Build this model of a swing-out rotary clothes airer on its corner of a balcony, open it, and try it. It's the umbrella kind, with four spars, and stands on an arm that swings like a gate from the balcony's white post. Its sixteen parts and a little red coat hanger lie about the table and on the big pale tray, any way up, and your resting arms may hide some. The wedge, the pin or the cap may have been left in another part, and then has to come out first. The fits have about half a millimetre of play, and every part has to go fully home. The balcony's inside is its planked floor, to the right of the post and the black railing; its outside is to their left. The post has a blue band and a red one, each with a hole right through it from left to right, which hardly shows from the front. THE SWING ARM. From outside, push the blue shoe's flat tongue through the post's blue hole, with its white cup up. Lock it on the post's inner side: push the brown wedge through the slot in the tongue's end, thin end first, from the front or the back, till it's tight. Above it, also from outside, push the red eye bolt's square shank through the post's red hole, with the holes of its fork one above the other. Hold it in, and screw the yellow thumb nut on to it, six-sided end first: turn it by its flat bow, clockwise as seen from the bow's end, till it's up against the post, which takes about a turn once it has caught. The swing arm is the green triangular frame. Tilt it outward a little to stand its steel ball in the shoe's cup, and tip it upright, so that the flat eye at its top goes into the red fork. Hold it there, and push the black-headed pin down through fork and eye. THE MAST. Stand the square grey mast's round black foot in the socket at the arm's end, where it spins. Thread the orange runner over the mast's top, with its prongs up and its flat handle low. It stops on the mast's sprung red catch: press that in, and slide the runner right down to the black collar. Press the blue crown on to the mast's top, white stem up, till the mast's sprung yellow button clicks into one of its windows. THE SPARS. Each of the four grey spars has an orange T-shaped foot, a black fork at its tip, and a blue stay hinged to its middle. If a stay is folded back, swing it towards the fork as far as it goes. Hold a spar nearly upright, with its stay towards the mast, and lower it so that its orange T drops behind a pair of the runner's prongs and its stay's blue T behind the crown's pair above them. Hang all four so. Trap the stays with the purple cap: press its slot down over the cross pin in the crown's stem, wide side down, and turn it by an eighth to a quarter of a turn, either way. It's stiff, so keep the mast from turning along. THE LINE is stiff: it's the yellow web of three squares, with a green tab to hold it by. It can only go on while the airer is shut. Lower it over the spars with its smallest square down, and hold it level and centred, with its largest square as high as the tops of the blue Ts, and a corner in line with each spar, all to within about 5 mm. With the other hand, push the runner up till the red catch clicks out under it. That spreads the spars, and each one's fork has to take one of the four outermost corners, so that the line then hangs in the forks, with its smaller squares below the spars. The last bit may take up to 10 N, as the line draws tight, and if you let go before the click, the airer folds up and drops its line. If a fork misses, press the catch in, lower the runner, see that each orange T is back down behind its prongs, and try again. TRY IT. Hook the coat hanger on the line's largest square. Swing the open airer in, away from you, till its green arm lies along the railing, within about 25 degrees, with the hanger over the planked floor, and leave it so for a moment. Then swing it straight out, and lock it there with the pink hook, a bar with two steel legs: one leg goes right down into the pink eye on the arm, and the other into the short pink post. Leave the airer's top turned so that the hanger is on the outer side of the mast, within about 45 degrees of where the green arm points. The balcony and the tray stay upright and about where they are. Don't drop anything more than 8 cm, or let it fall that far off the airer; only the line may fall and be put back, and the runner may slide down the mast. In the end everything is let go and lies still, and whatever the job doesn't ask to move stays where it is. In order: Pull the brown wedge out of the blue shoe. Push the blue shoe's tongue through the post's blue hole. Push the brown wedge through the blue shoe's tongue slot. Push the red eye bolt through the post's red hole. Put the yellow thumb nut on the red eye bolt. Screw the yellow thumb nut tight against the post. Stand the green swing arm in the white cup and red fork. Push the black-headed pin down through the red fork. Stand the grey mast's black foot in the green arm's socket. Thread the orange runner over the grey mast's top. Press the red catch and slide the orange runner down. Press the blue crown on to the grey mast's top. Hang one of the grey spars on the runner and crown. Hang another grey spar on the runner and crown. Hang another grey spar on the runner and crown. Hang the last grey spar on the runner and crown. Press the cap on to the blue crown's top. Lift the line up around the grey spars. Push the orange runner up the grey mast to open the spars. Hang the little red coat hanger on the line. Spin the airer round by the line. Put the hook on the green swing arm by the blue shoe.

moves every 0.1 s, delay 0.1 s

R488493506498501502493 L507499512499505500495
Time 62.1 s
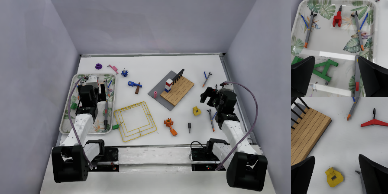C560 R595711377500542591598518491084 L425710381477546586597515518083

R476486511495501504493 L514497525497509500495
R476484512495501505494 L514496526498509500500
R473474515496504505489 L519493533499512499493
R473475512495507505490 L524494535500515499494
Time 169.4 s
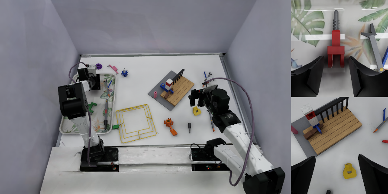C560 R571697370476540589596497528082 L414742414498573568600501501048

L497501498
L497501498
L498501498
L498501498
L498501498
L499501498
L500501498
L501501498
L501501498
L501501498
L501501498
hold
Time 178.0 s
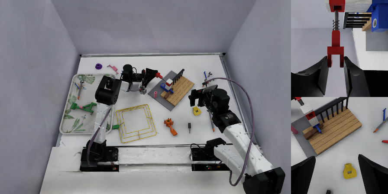C560 R571697370476540589596497528082 L522714420600497495503600500027

L499503500
L499503500
L499503500
L499503501
L500502501
L500502501
L500502501
L500502501
L503502498
L505502496
L505502496
L508502494
L510500493
L509500493
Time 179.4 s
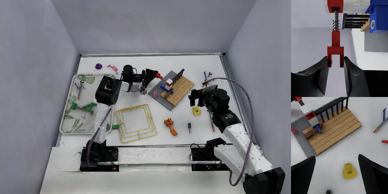C560 R571697370476540589596497528082 L523715420600498496502600499027

L510499492
L509498492
L509497493
L508497493
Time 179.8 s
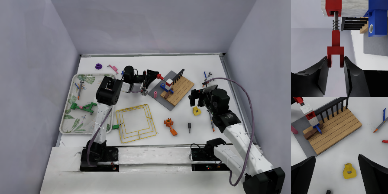C560 R571697370476540589596497528082 L524716419600498496502600499027

L508497493
L507498494
L506498494
L505498495
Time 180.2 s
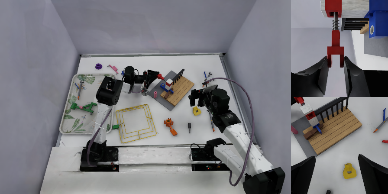C560 R571697370476540589596497528082 L525716418600498497502600499027

L504498496
L502498497
L501498499
L500498500
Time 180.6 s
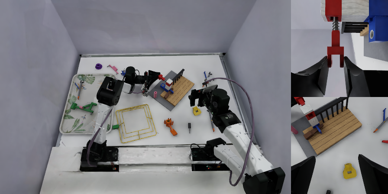C560 R571697370476540589596497528082 L527716417600498496502600499027

L499498500
L499498500
L499498500
L499498501
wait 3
L500499500
L500499499
L501499499
L501499499
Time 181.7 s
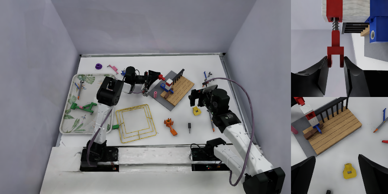C560 R571697370476540589596497528082 L527715417600498496502600499027

L502500498
L502501498
L503501497
L504501496
L505501495
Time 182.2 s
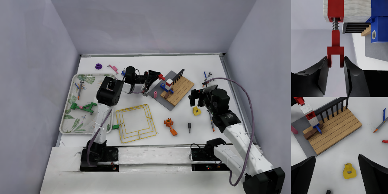C560 R571697370476540589596497528082 L527715417600498496502600500027

L506501495
L505501497
L503501499
L502501499
